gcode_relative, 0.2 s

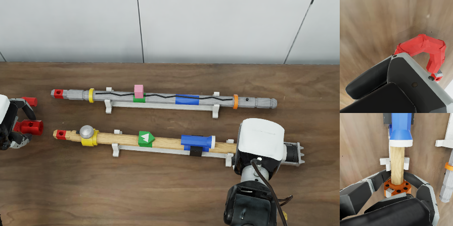R 480 -141 29, 15 -2 -99, 99 -7 15, 21, tips -1 136 179, -6 174 176, -16 123 109, -30 128 112, -51 130 118. L 520 314 47, 12 -41 -90, 99 -6 16, 30, tips 47 136 168, 44 184 164, 39 129 100, 54 130 101, 76 130 103. Camera 150 8 844, 46 0 -89, 1 -100 0

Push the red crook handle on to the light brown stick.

T1 G91 G1 X0.0 Y0.0 Z0.0 A0.0 B0.0 C0.0 S0.0
T2 G91 G1 X-2.8 Y-5.4 Z-1.2 A0.1 B0.3 C-0.5 S0.0
